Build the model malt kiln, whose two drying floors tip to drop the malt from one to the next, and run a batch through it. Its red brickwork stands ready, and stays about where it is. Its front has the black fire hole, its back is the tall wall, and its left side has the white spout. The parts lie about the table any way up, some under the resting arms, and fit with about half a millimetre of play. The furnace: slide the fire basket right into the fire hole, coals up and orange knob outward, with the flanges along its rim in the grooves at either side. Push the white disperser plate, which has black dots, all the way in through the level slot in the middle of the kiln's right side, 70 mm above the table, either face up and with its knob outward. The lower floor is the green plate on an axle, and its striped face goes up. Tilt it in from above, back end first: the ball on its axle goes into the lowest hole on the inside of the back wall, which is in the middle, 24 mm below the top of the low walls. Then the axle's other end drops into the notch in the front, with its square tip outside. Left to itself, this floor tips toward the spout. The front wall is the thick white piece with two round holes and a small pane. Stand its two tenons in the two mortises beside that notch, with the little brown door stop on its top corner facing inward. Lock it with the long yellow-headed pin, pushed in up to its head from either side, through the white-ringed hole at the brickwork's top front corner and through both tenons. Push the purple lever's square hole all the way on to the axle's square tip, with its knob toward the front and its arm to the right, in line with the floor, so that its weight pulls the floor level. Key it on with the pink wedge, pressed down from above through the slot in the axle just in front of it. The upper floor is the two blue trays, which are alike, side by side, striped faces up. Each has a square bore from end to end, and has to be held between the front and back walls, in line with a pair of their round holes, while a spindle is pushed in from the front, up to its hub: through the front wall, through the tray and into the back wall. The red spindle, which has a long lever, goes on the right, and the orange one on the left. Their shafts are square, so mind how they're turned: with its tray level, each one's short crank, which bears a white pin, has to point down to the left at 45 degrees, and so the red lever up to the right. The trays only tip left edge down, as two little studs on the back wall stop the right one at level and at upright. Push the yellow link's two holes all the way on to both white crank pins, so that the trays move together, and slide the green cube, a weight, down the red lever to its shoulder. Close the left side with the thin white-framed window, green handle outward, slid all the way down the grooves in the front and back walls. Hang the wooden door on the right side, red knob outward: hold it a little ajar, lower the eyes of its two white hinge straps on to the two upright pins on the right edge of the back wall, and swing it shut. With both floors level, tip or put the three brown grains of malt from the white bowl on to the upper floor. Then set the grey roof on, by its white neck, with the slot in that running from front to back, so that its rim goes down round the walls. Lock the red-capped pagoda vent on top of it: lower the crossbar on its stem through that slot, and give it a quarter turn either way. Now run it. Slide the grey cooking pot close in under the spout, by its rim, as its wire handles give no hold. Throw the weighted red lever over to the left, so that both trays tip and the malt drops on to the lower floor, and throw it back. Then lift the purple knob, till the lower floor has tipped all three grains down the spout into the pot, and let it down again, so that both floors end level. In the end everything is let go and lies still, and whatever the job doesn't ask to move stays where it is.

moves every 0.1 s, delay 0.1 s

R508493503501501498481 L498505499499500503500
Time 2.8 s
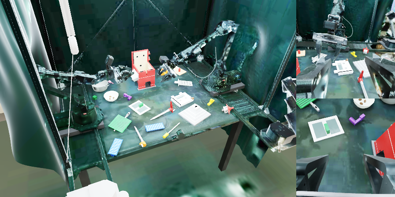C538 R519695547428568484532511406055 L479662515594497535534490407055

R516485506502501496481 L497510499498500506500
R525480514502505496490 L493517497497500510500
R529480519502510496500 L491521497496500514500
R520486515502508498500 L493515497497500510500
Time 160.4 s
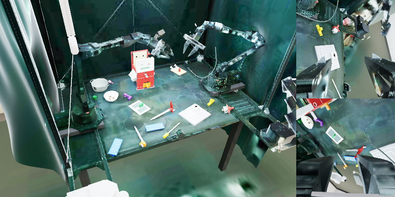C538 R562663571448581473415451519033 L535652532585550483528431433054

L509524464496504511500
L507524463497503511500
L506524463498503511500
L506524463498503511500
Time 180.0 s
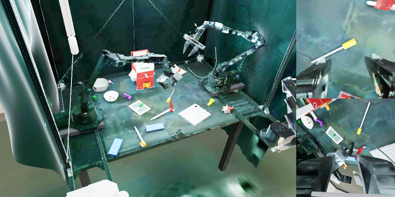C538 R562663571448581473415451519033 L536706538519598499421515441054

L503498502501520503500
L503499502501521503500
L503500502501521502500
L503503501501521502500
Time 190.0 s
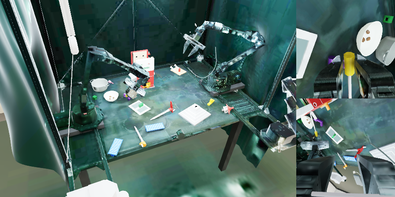C538 R562663571448581473415451519033 L465717536439575524428434520015

L461495519512509517490
L463493519512510517490
L465492519512510517490
L468490519512511517490
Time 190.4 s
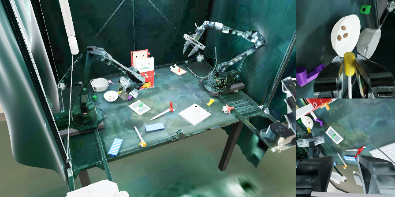C538 R562663571448581473415451519033 L453715542430558541443419517015

L470489519512512516490
L473488518511513516490
L475487517511514516490
L477487516511514516490
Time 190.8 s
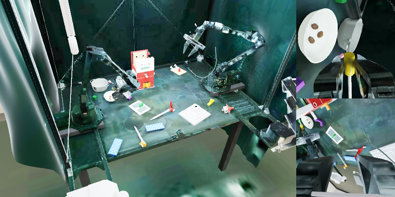C538 R562663571448581473415451519033 L444711549429539559460409513015

L480486515510515515490
L483487514509516515490
L486487513509516515490
L489488511509517515490
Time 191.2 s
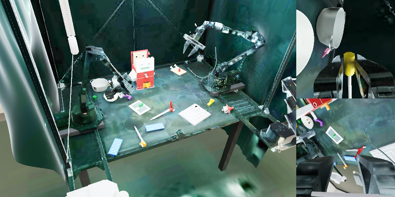C538 R562663571448581473415451519033 L439706554437521575476403507015

L491488510508518514490
L494490509506519514490
L496491507506519513490
L502492506505519512490
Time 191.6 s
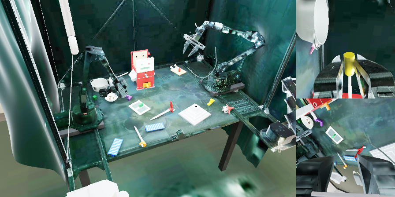C538 R562663571448581473415451519033 L437702557453507588490401503015

L508494506504519512490
L510497505503513509490
L510499504502506506490
L507502503500502505490
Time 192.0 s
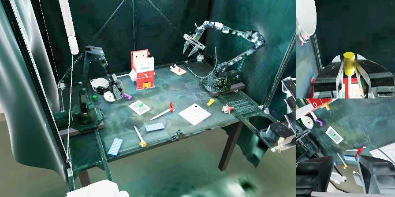C538 R562663571448581473415451519033 L441700559467500595498400500015

L507502503500501504490
L507502502500501504490
L507503502500501504490
L508503503500501504490
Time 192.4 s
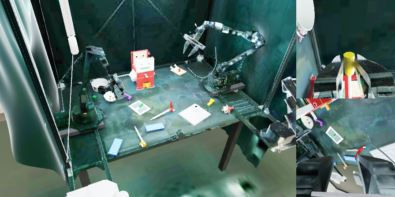C538 R562663571448581473415451519033 L444700560468500595498400499015

L507502502500501504490
L504502501500501504490
L501503500500500503490
L500503500500500504490
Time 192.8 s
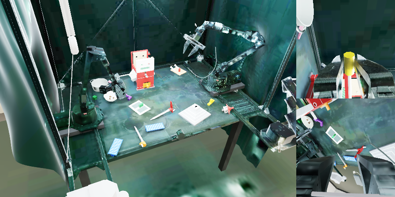C538 R562663571448581473415451519033 L445700560468500595498400499015

L500503500500501504490
L500503500500501504490
L499502500
L499501499
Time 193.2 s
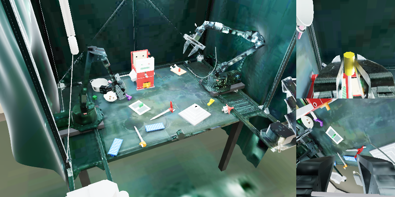C538 R562663571448581473415451519033 L446700561469499595500400499015

L498501499
hold
hold
hold
hold
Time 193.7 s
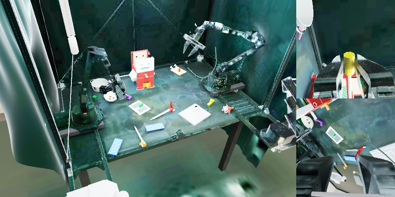C538 R562663571448581473415451519033 L446701560469499595501400499015

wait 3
L502500500
L504500501500499499490
L506500501
L507499502
L506499502
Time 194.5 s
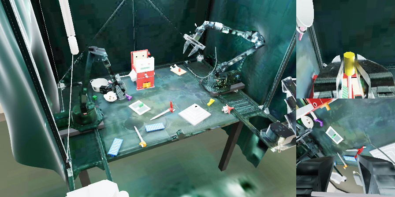C538 R562663571448581473415451519033 L446701560468499595502400500015

L504499501
L504499501
L503499501
L503499501
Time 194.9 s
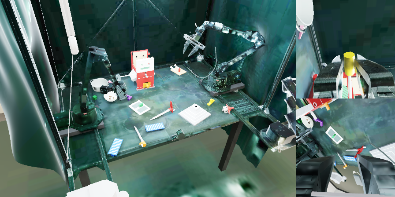C538 R562663571448581473415451519033 L447701561468499595502400500015

hold
hold
hold
hold
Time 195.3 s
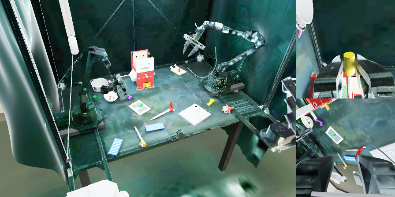C538 R562663571448581473415451519033 L447701561468499595501400499015

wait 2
L501501500
L502501501
L503500501
L503500501
L504500501
L504501501
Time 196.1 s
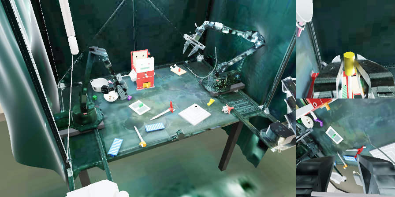C538 R562663571448581473415451519033 L448701561468499595501400499015

L504500501
L504500501
L504500501
L505500502
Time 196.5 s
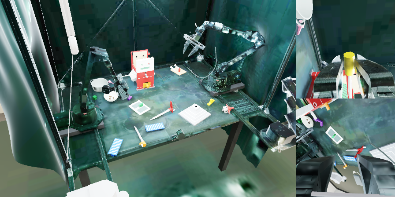C538 R562663571448581473415451519033 L450701561468499595501400499015

L506500503
L506500502
L506500502
L507500503
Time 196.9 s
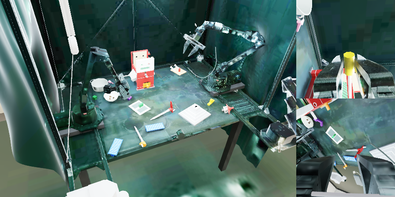C538 R562663571448581473415451519033 L452701562468499595501400500015

L506500503
L506499503
L507500503
L506499503
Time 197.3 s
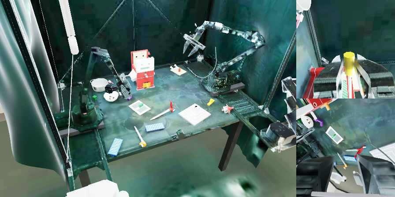C538 R562663571448581473415451519033 L454701563468499595501400500015

L506499503
L506499503
L506500503
L506500503
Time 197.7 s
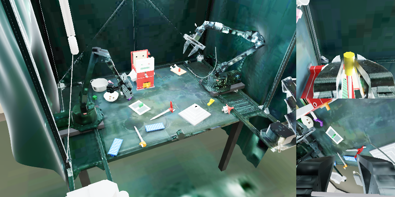C538 R562663571448581473415451519033 L457701564468499595501400500015

L507500503
L506500503
L507499503
L507499503
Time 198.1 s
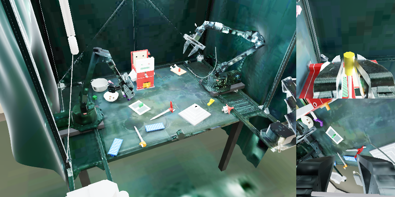C538 R562663571448581473415451519033 L459701565468499595501400499015

L507500503
L507500503
L507499503
L506499502
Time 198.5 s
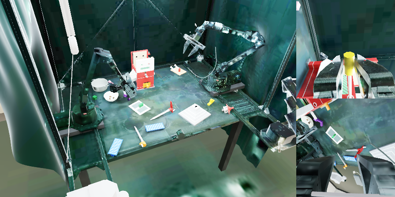C538 R562663571448581473415451519033 L461701565468499595501400499015

L506499503
L508499503
L507500503
L507500503
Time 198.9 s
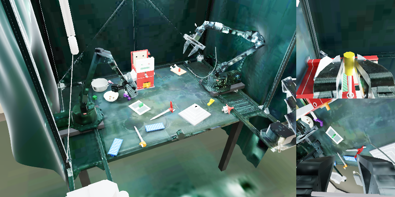C538 R562663571448581473415451519033 L464701566468499595501400499015

L508500503
L507499503
L508499503
L508500503
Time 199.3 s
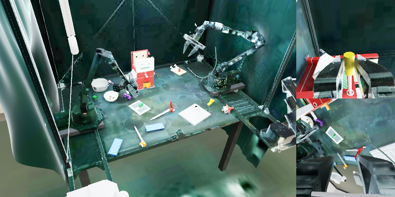C538 R562663571448581473415451519033 L466701567468499595501400499015

L507500503
L508499503
L508500503
L500500500
